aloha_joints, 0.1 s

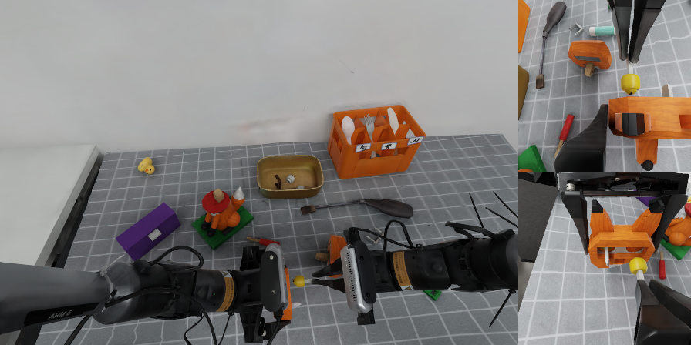R joints 28 95 -24 -71 -42 6, 204 -48 106, 14 78 -61, 97 2 24, 3. L joints -41 93 -26 59 -23 -16, 188 22 88, 19 -65 -74, -97 -2 -24, 82. Camera 11 42 616, 66 2 -75, -1 -100 -3
[-0.712, 1.626, -0.453, 1.024, -0.407, -0.272, 0.82, 0.487, 1.666, -0.414, -1.239, -0.735, 0.107, 0.03]

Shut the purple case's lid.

[-0.712, 1.626, -0.453, 1.026, -0.407, -0.273, 0.41, 0.527, 1.683, -0.429, -1.192, -0.733, 0.095, 0.00]
